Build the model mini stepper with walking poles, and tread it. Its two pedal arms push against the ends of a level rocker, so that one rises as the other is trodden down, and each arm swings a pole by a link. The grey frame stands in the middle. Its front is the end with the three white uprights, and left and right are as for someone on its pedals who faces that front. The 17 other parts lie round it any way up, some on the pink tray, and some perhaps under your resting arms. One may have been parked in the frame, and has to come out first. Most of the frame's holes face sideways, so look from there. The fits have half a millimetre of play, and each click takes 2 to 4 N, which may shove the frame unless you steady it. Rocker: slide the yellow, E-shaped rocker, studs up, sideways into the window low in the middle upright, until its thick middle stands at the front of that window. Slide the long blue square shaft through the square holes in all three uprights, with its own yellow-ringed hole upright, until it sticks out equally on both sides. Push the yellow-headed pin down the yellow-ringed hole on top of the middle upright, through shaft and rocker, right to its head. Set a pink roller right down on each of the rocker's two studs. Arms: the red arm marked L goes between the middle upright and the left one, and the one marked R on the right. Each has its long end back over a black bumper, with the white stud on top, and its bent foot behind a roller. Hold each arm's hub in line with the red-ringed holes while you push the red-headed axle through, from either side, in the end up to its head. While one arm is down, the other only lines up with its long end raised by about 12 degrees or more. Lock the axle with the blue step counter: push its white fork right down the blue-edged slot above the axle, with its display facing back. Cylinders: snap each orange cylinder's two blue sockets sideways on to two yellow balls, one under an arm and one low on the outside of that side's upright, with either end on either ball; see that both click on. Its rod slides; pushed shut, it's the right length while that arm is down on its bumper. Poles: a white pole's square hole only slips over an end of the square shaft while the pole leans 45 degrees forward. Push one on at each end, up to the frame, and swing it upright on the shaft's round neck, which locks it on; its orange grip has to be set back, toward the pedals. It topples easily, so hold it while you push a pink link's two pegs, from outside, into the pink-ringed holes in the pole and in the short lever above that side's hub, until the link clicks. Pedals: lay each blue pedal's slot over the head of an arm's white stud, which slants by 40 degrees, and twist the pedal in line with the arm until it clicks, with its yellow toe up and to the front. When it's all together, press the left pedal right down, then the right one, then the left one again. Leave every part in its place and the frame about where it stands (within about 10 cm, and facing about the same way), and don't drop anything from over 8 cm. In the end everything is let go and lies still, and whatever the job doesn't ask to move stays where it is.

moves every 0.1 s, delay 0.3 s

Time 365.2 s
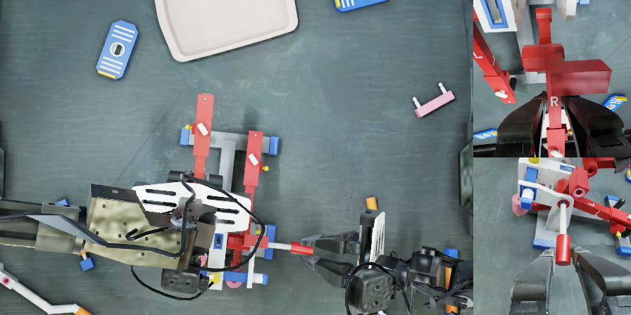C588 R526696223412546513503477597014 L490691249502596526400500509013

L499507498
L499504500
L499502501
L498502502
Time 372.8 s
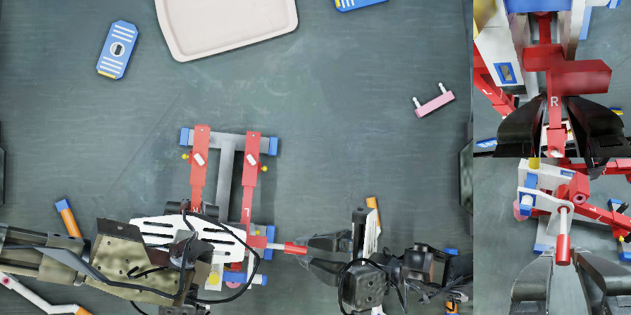C588 R524695223412546510501480598014 L489695239502596527400499509013

R497500501502501500490
R496500501503501500490
R496500501
R496500501502501500490
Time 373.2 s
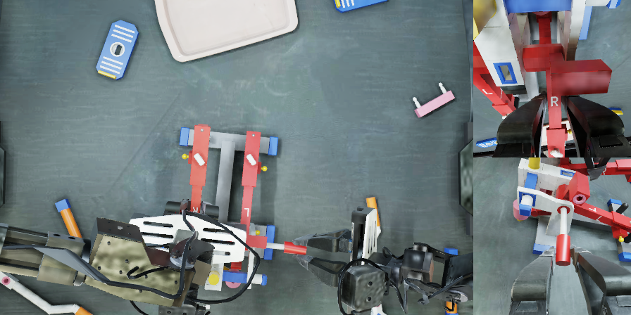C588 R524695223412546510501479598014 L489695239502596527400499509013

R495500501
R495500501502501500490
R496500501503500500490
R497499501
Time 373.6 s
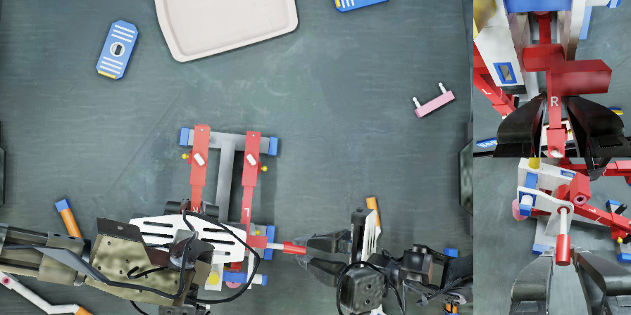C588 R523695223412546512501477597014 L489695239502596527400499509013

R498500501503500500490
hold
hold
hold
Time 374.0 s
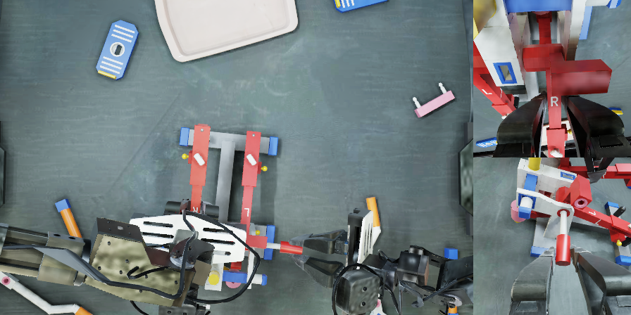C588 R522696223412546513501475597014 L489695239502596527400499509013

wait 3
R497500501499500500490
R494500501498500501490
R493500501496500501490
R492500501496500501490
R492499500495500501490
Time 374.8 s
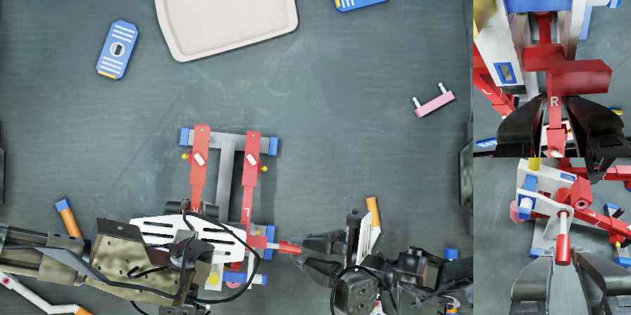C588 R522696223412545514501473596014 L489695239502596527400499509013

R492500501495500501490
R491499500497499501490
R491499500
R492500500500500500490
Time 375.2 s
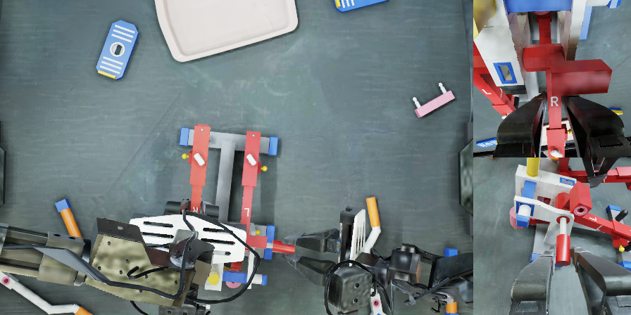C588 R519695223411545512502478598014 L489695239502596527400499509013

R493500499502500500490
R494500500503500500490
R494499500503499500490
R494499500
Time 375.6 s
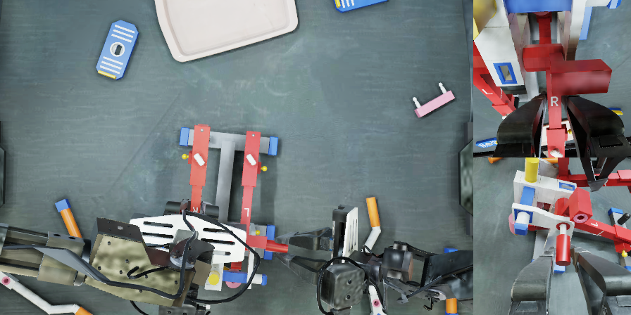C588 R517695224411544511502479598014 L489695239502596527400499509013

R494500500
R494499500499500500490
R495499500498500500490
R495499500497499500490
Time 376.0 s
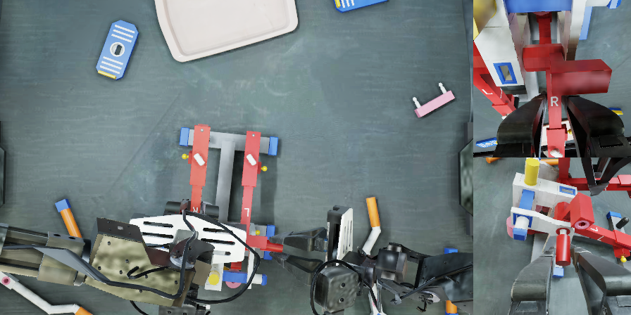C588 R515695224411544513502476597014 L489695239502596527400499509013

R494500500496500500490
R495498500
R497498499
R498499500
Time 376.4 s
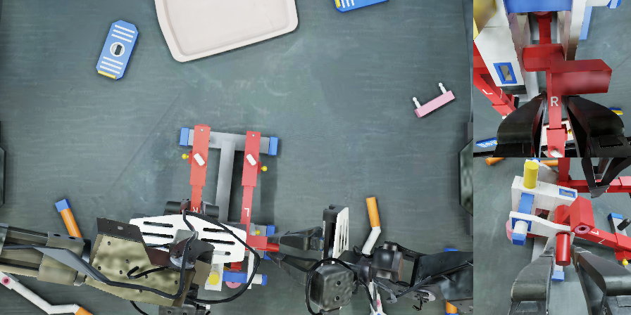C588 R513695224411544512502478597014 L489695239502596527400499509013

R498499499
R498499499
hold
R498498499
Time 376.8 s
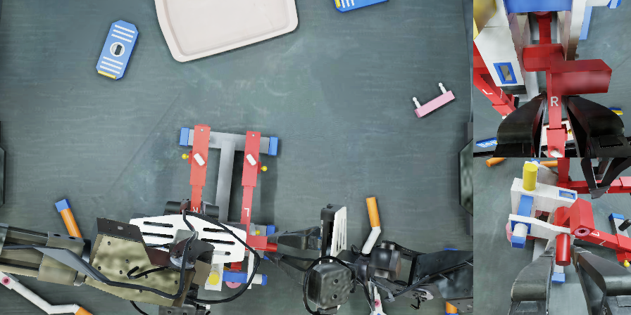C588 R513695224411544511502479598014 L489695239502596527400499509013

hold
R498499500
hold
R498499499
hold
R498498499
R498499499
hold
R498498500
hold
R498499500
R498498500500499500514 L500501500500501500514
R498499499500499500512 L500501500501501500509
R499499500500500500509 L500500500501500500506
R502500497
R502501497 L498501500
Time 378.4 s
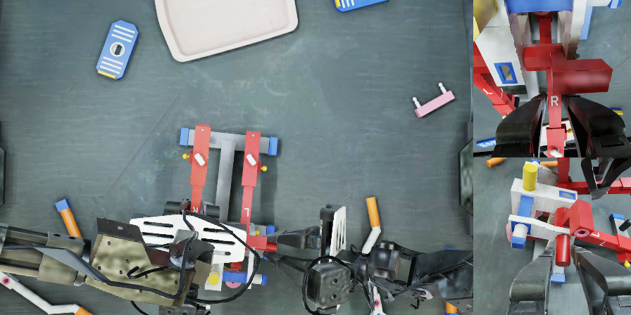C588 R512695224411544511502479598020 L489695239502596527400500509018

R502501498
R502500497
R501501497
R501501498
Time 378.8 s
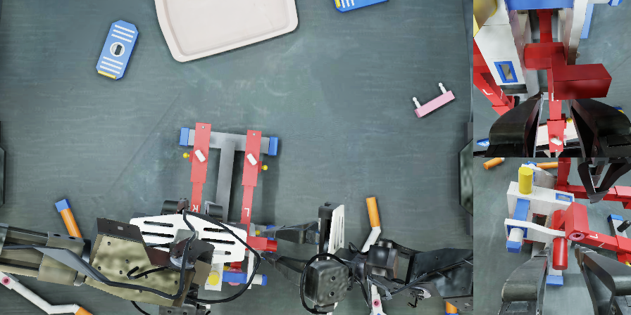C588 R512695225411544512503479598024 L489695239502596527400500509021

hold
R512494499 L499487496
R524489496 L499473492
R527485497499499500500 L498467492499499497500
R525486499497499500500 L497468494498497494500
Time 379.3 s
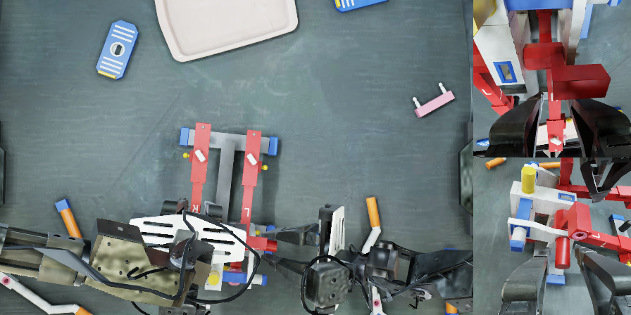C588 R513695224411544511502479598024 L489695239502596527400499509021

R518484505494498501500 L495474498496493490500
R513481507492496501500 L493477500495490487500
R515476511490494502534 L490483502495490487500
R519473515489494502534 L489486503495490488500
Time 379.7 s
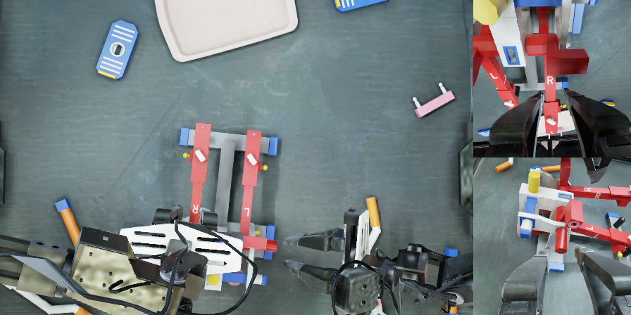C588 R520689223410543508500482598024 L488686237504596527400503506021

R521473516489493503521 L489488503495491489500
R526479517492494502500 L490490503495491489500
R530485519495494500500 L489491503495492490500
R533489519496495499500 L489492503495492490500
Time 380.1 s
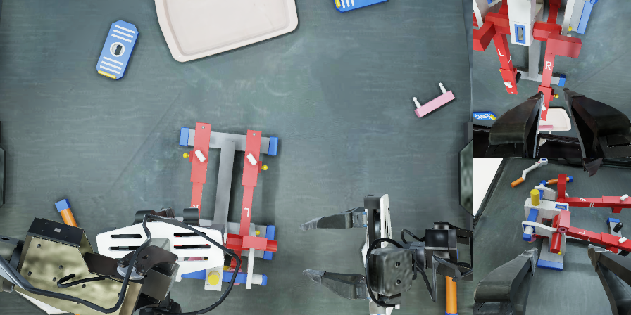C588 R526678225408540496493495600056 L485679238516596523402518492021

R524495515497497499500 L492495502496494493500
R520501521498502498500 L492496502496494493500
R521504528499505498500 L490496502495492492500
R521504534499508497500 L489495503494492491500
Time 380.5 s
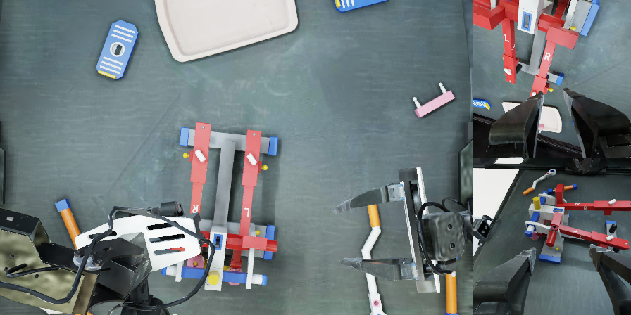C588 R536670231408536486486502599058 L481675239526595519407530480021

R508505538497513497500 L487495503492491490500
R496505540494517498500 L486494503491489488500
R492504531495514498500 L489497502493491491500
R490503533495515498500 L489498502493492491500
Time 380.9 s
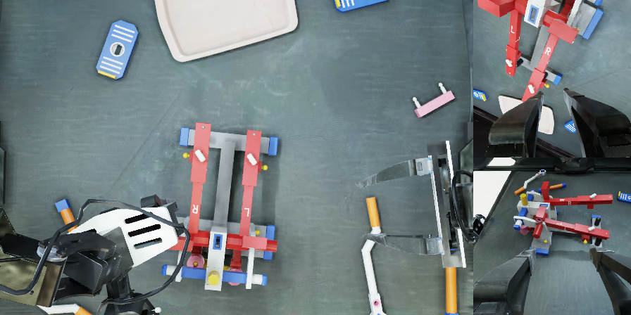C588 R542668241407535491491503600058 L478672239535592516413538469021

R487501538495517499500 L488498502492491490500
R489502534495516499500 L489499502493493492500
R491503536495517499500 L488501501492493492538
R492504539495518498500 L487502501490492491538
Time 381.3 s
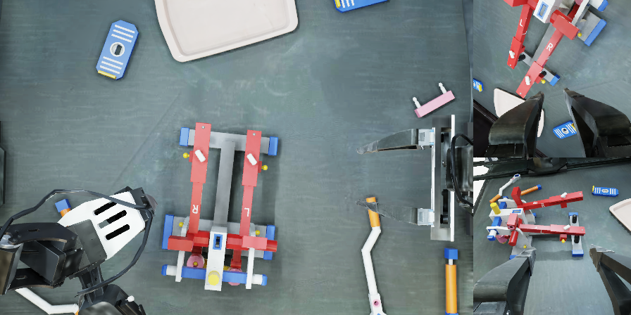C588 R540668252407536505508508599058 L473669240545588512423546455021

R493504537496516498500 L489502501492493492525
R496506538495517498471 L489503501491493492507
R497507541495518498471 L487504502490492492500
R498507536496516498482 L489503501491493493500
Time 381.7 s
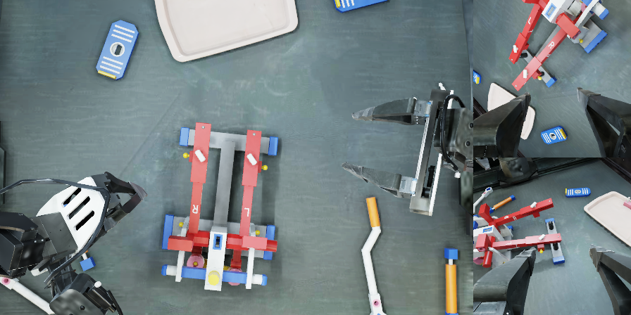C588 R538668264409536520527513595058 L469667241555583508434549443055

R501508538496517498500 L489504501490493493500
R504509540496518497500 L488506500489493492500
R504509537497516497500 L490506500491494494500
R507510537497517497500 L489507501490494494500
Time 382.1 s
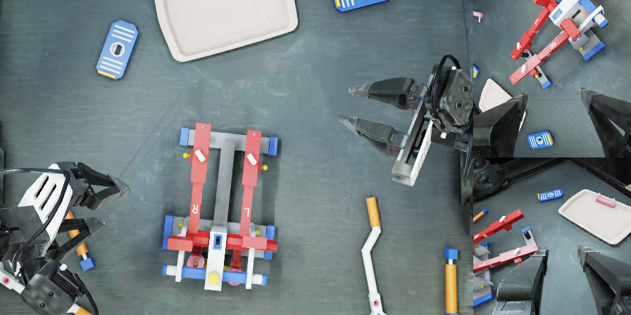C588 R537669275414538535544518588030 L464665241564577503446548431058

R509511539496518497500 L488508500488494493500
R509510535497516497500 L490508500490495494500
R512512536496516497500 L490509500489494494500
R514514537496517496500 L489510500487493494500
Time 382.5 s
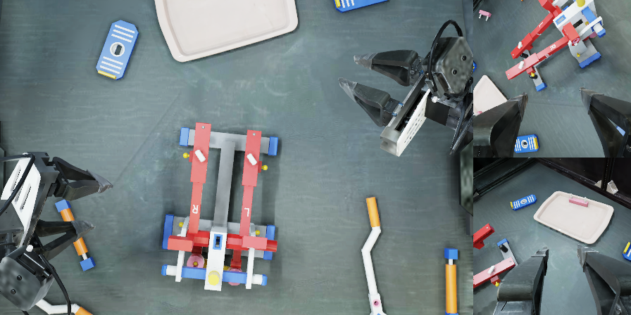C588 R539671287423541549560520577029 L459665241572570499457543421058

R513512533496515496500 L491509500489495495500
R515513532496516496500 L490511499489496495500
R518513533496517496500 L489512500487495494500
R517513530496516497500 L491511500489495496500
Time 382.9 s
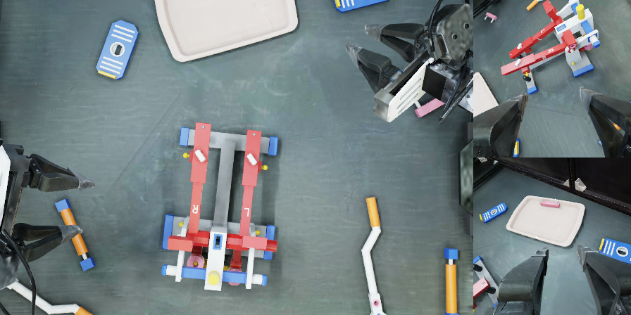C588 R543674299435545561574521564029 L455665241579561494467534412058

R520514529496516496500 L492512500488495496500
R523516530495517495500 L490512499487496495500
R521514526496515496500 L492512499489497496500
R524516525495516496500 L493512500489496496500
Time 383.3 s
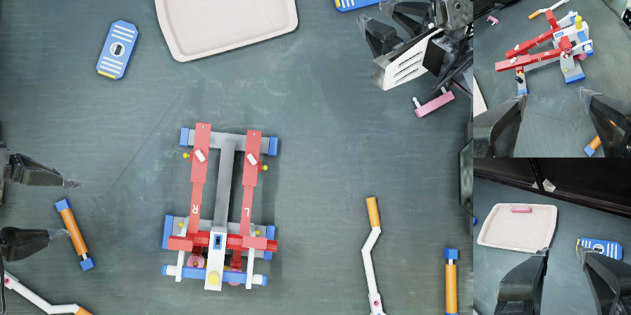C588 R549677309449550570585520548029 L451666240584553489474522406058

R527518525494517496500 L493512499488496497500
R523515522495515496500 L494511499492498497500
R526516521495515496500 L496511499494499498500
R529518521494516495500 L496512498494499499500
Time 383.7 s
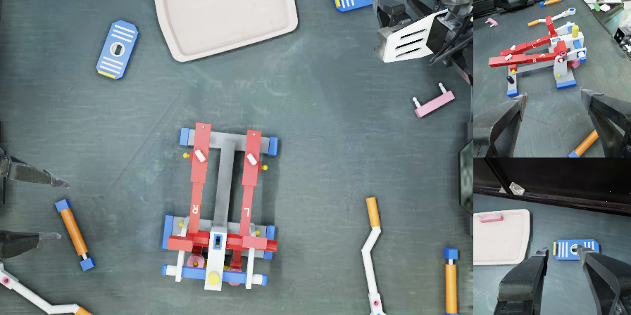C588 R556682317464556575593519531029 L447668240589543485480509402058

R526516518495514496500 L497510499495499500500
R528516516494515496500 L499510501
R531519515493517495500 L501508500
R526516513494514496500 L502508501
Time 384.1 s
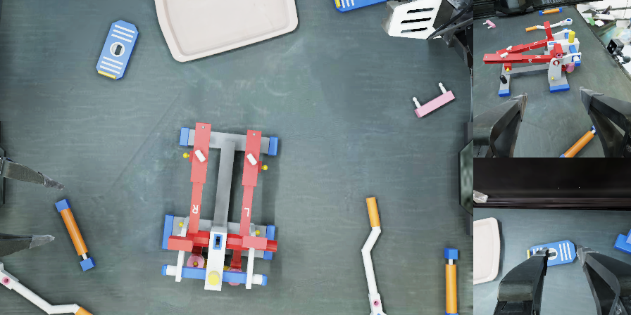C588 R565687324481562576598515512029 L445669239591537483481500402058

R528517511493514496500 L502509502501499503500
R528516509493514496500 L502508502501499503500
R527516508494514496500 L501507501
R523514506494512497500 L501505500
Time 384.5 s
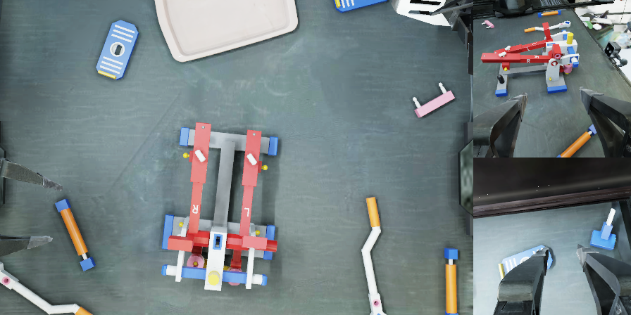C588 R574692328497567574599511494029 L444670239592536482481498402058

R519512505495510498500 L501503500
R517510504495509498500
R515509503496508498500
R511507503497505499500
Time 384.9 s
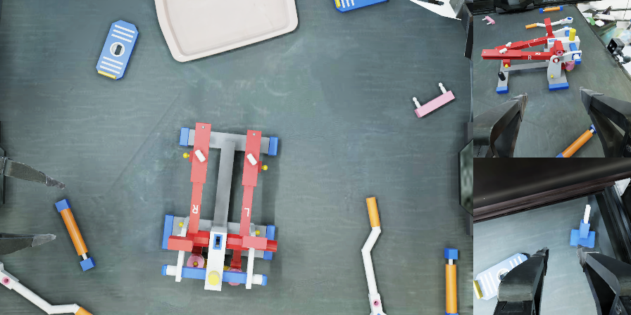C588 R582697330510572568598506479029 L445671239591538483482498402058

R509507502498504499500
R509506502498504499500
R509506502497505498500
R511507502497505498500
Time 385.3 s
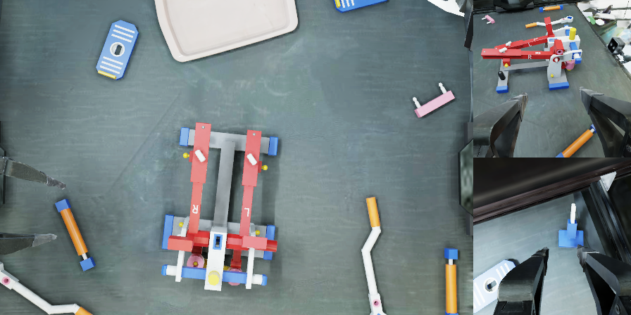C588 R586699331516575565596504472029 L445671239591538483482499402058

R509506502497504499500
R507504502498503499500
R504504502
R502502502
